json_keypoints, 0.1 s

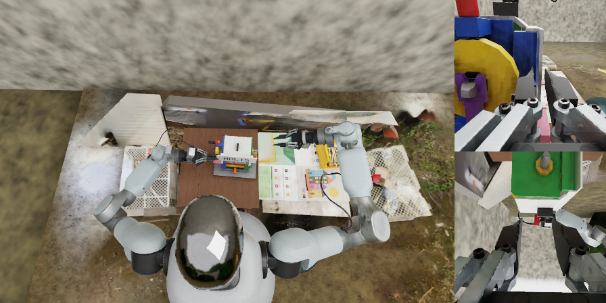R 458 -241 350, 6 86 -50, -100 6 0, 28. L 407 27 248, -5 -100 7, -100 6 0, 10. Camera 63 -34 1337, 33 1 -94, 3 -100 0
{"right": {"points": [451.7, -344.5, 410.4, 482.2, -242.4, 350.4, 434.7, -239.3, 350.4]}, "left": {"points": [413.5, 146.1, 239.1, 391.9, 27.4, 248.0, 421.9, 25.7, 247.9]}}

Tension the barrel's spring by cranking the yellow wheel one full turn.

{"right": {"points": [451.9, -344.4, 410.3, 482.6, -242.2, 350.4, 434.6, -239.1, 350.4]}, "left": {"points": [413.6, 148.6, 239.9, 388.1, 30.1, 248.8, 425.9, 28.0, 248.8]}}
